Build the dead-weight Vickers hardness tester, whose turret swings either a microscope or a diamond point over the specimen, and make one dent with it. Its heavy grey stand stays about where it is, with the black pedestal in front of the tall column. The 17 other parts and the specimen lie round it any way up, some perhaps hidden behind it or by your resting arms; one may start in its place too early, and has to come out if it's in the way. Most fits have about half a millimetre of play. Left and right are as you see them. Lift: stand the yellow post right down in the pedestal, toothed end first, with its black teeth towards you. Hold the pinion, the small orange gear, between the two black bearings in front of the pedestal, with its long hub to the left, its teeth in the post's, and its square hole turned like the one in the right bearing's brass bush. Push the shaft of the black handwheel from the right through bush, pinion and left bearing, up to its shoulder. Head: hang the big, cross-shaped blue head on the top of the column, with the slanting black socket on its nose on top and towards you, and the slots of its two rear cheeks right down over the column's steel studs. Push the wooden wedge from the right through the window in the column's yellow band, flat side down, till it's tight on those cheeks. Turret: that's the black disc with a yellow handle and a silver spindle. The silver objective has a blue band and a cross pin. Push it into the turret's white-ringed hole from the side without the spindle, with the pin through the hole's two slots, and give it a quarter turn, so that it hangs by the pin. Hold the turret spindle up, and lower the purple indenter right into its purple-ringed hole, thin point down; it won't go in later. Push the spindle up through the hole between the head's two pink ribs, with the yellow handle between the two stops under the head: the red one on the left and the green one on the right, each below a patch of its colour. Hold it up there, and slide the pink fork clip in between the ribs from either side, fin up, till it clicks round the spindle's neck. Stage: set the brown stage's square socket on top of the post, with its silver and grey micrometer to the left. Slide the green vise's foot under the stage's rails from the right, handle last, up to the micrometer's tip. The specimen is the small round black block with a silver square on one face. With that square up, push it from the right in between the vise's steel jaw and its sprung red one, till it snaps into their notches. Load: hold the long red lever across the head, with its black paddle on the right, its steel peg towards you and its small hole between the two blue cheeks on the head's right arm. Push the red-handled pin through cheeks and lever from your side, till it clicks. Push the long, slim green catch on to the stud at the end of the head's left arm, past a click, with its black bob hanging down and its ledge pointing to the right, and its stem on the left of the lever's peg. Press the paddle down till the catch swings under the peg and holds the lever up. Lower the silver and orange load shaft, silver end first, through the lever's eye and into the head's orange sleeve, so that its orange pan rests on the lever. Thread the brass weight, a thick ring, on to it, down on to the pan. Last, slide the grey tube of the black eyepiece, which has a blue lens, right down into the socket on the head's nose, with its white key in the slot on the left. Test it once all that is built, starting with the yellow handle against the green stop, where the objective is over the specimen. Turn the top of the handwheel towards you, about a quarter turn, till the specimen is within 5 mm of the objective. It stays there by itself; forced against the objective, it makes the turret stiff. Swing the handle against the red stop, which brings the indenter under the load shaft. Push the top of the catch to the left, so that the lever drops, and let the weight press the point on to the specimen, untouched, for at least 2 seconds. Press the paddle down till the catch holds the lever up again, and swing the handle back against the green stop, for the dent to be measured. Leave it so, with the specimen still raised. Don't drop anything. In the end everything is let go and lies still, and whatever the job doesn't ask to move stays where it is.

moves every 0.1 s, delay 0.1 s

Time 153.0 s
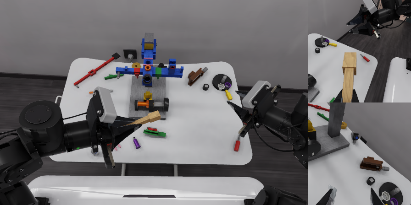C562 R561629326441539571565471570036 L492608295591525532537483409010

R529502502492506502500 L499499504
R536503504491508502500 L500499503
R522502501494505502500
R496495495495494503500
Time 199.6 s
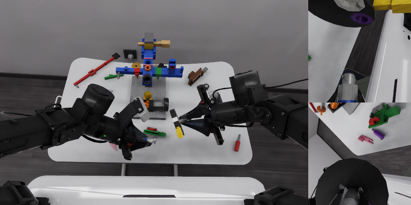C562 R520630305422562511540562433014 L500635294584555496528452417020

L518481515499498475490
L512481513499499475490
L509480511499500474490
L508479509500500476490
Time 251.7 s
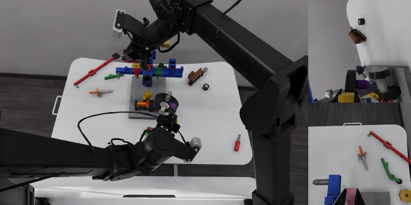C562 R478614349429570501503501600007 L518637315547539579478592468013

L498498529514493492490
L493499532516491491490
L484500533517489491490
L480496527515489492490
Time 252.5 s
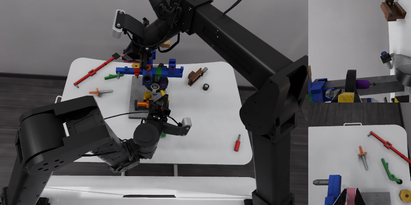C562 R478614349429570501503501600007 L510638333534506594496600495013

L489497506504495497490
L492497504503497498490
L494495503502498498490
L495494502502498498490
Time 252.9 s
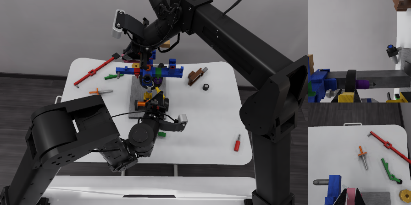C562 R478614349429570501503501600007 L507638334530502595499600499013

L496493502
L496492502502498499490
L496493501
L498494500
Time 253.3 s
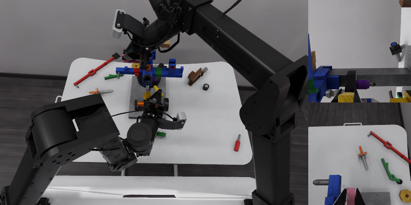C562 R478614349429570501503501600007 L506636335528500596499600500013

L499495500
L499496500
L500496500
L500497500
L500498500
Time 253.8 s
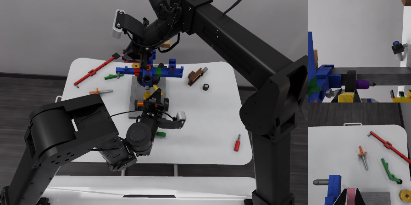C562 R478614349429570501503501600007 L506636335528499596500600501013

hold
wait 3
L499499500
L499497499
L499497499
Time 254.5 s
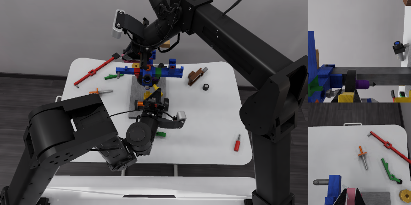C562 R478614349429570501503501600007 L506635335528499596500600501013

L500497500
L501498500
L501497500
L500497500
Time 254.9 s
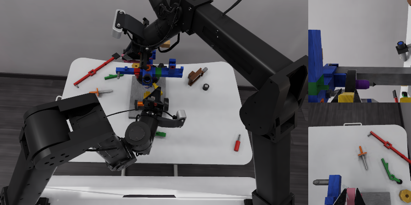C562 R478614349429570501503501600007 L505633335527498596501600502013

L500496499
L500495500
L501492500
L501492500
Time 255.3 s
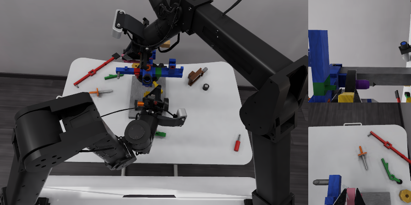C562 R478614349429570501503501600007 L505630335528498596501600502013

L500493500
L500493500
L500492500
L500492500
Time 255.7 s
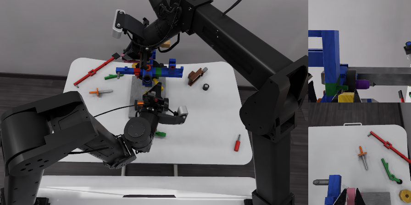C562 R478614349429570501503501600007 L505626335528498596501600502013

L500492500
L501495500
L501497500
L500498500
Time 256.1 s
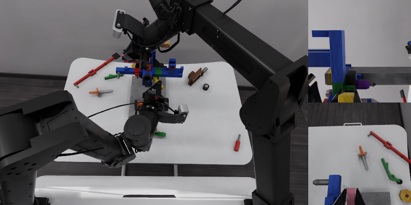C562 R478614349429570501503501600007 L505625335528500596500600500013

L500497500
L501497500
L501497500
L500498500
L500498501
L500498500
L500498500
L500498500
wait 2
R500501500
R501503500
R502502500
R503501500
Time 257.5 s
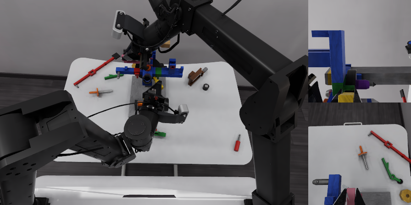C562 R478615349429570501503502600007 L505625335528500596500600500013

R503499500
R503497500
R503495500
R503496500
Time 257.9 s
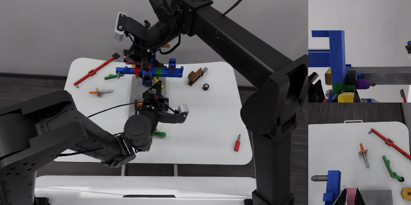C562 R479616349429571501503502600007 L505625335528500596500600500013

R504498499
R504499499
R505499500
R506500500
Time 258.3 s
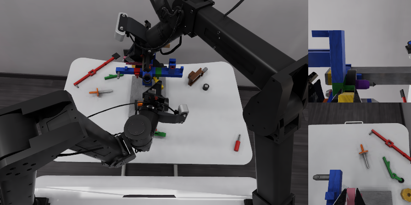C562 R479616349428569500502501600007 L505625335528500596500600500013

R507501500
R509501500
R511502501500502497493
R512502501499502497493
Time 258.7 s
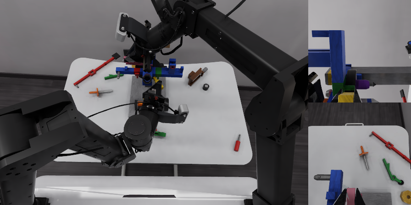C562 R479616348427568500500500600007 L505625335528500596500600500013

R512502501499502496493
R512502501499503496493
R512502501499503496493
R512503501499503496493
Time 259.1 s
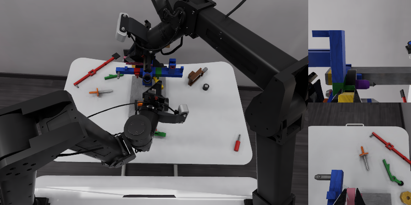C562 R479616348427568500500500600007 L505625335528500596500600500013

R512503501499503496493
R512503501499503496493
R511503502499503496493
R511503502498503496493
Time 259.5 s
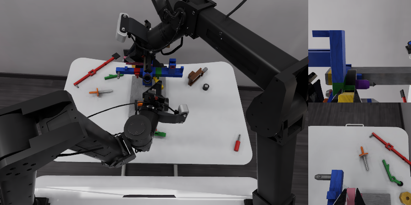C562 R479615348426568500499499600007 L506625335528499596500600501013

R511503502498503496493
R511503502499503496493
R510504502499503496493
hold
R496501500
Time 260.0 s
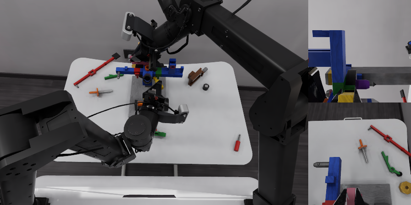C562 R484616349429571501503501600007 L506625335528499596500600501013

R497501500
R497501500
R497500500
R497500500
R497500500
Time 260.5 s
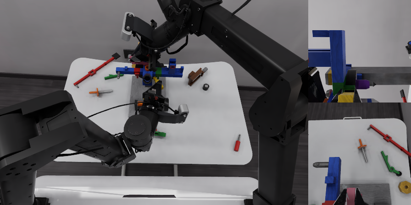C562 R483616349430571502503500600007 L506625335528499596500600501013

hold
hold
hold
R502500500
R505500500
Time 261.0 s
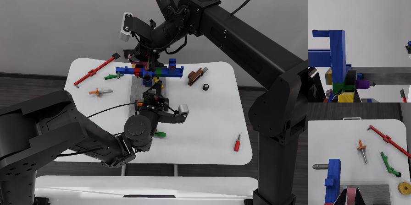C562 R483616349429571502503500600007 L506625335528499596500600501013

R507501500
R509502500499501499493
R511502500
R513503500499501497493
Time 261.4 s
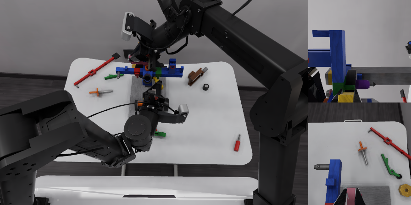C562 R483615349428569501502501600007 L505625335528499596500600501013

R514504501499502496493
R515504501499502496493
R513504501499502496493
R512505502499502496493
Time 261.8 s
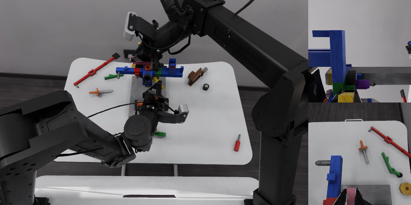C562 R485615349428569500502502600007 L505625335528499596500600501013

R511505502500502496493
R510504502500502496493
R510504502500502496493
R510504502499503496493
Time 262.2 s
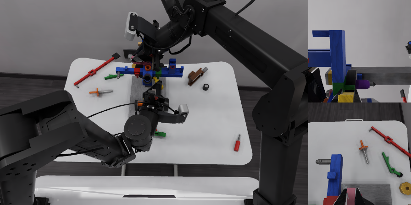C562 R485615349427569500502501600007 L505625335528499596500600501013

R509504501499502496493
R507504501500502497493
R504503501
R504503501
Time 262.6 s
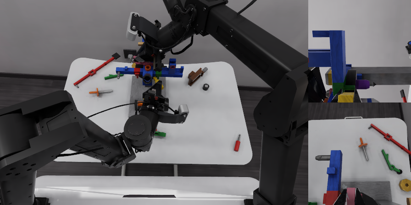C562 R486616349428570501503501600007 L506625335528499596500600501013

R503502501
R503502501
R503503501
R503502501
R503502501
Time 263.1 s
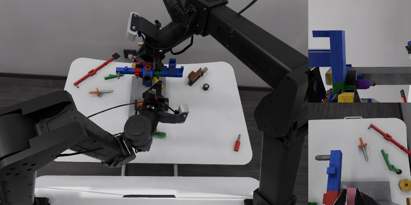C562 R486616349428570501503501600007 L506625335528499596500600501013

R503502501
R503502501
R503502501
R503502501
R502501501500500499504 L500500500500500499522
R500500500500500500500 L500500500500500499522
R500500500500500500522 L498501495500500499517
R500500500500500500522 L497508490
R501494500500499502514 L496509484
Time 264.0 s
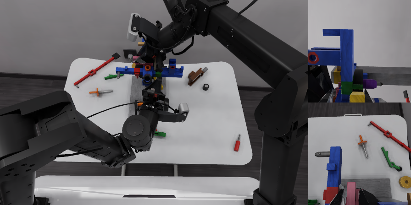C562 R488617349431572502504502600021 L505622335527496596502600503034

R497486497501497505500 L497509481498501502500
R504477497501497506500 L498509480498502502500
R509471496501497506500 L498509479498502503500
R517469498504496504500 L487509482496501500500
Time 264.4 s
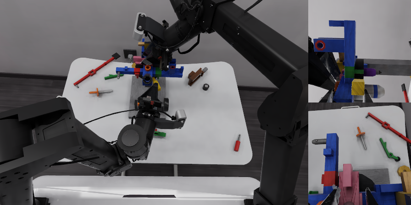C562 R494616350434575502507503600028 L502622329525496597503600503034

R518467499507493504500 L477511485493499498500
R519467500508492503500 L469516488491497498500
R506474498506493505500 L481519492492498502500
R506482501508493503500 L479520497491498501500
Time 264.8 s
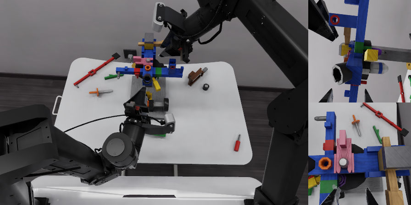C562 R508609352438578506506498600028 L492619324520497598512599500034

R510487506510492500500 L472520501489497499500
R514486509512491499500 L466520503488496498500
R514490511512490498500 L465522504488496498500
R512496511511489497500 L464523504488496497500
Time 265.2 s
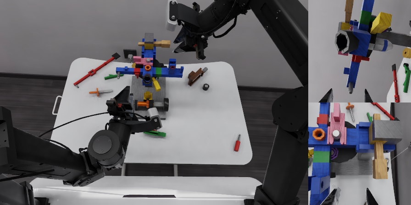C562 R519608355446584511500488599028 L480619325513503599522597494034

R509498511510490497500 L466523504488496497500
R507501512510489497500 L466524503488496497500
R506502514510489496500 L465526502487496497500
R505504514509489496500 L466526502487496497500
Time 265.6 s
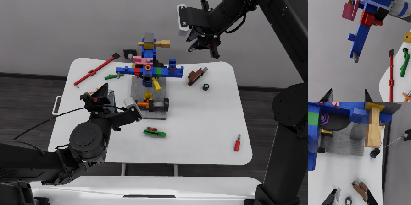C562 R528611359457589514489480597028 L465620327505510599534593489034

R503506514508489496500 L466527502487497496500
R502508515508488496500 L465528501487497496500
R501509515507488496500 L466529500486496496500
R499511514506487496500 L466529500485496496500
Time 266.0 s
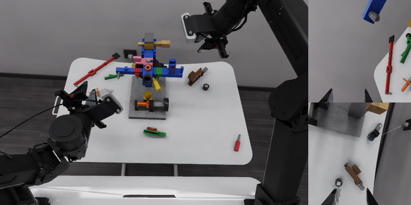C562 R536617363470594515477477594028 L451621329498516599545588487034

R498513514505487496500 L464530500484497495500
R496515513505487497500 L465531499484497495500
R494517513504486497500 L466531497484497494500
R493519514503486497500 L466530495484497493500
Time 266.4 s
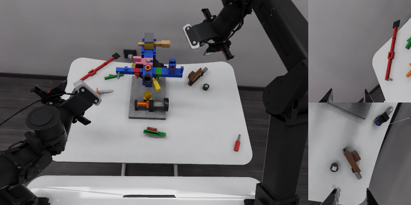C562 R541624366481597513462480590028 L437623331492524597556582484034

R492520513503486497500 L467529495484498493500
R490522510502486498500 L468528492483498492500
R487524510501486498500 L468525490484498491500
R486527510500486498500 L469524489484498490500
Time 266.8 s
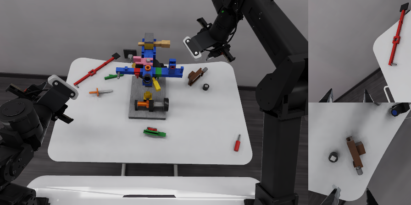C562 R545635368492599509448488585028 L422624331488532594565574483034

R484530508499486499500 L485526490486500492500
R481531507499485499500 L500525492489503495500
R480531506499486500500 L506523493490503497500
R480527505500488502500 L504522494491502497500
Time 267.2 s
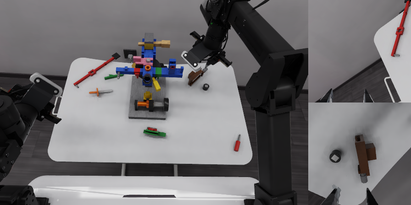C562 R546647369502600502436499577028 L417625330489537592568570481034

R479521504501491504500 L504522494491501498500
R479517505501494506500 L504522494491501498500
R478514505501495506500 L503517494493501498500
R479512504501495506500 L501511496495501499500
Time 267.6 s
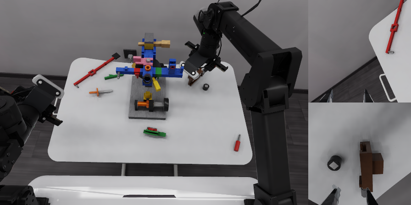C562 R546655368505600500431504572028 L418629329490542590569568476034

R479509504502495507500 L501506498
R479507505502496507500 L500503499
R479507505502496507500
R479507505502497507500
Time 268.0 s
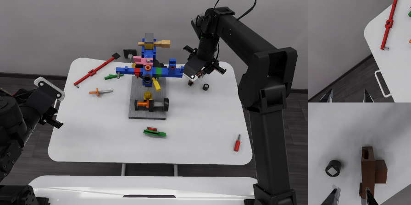C562 R546658368506600499429505570028 L418630328491544589569567474034

R478507504502496507500
R479505504502497507500
R479502505502497507500
R479500505502498507500
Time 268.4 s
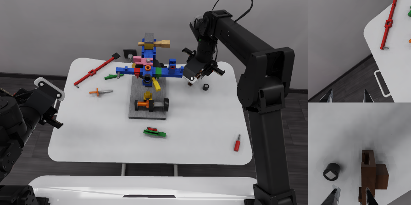C562 R546660368507600499428506570028 L418630328491544589569567474034

R479500505502498508500
R479499504502498508500
R480499504502498508500
R483499504501498507500
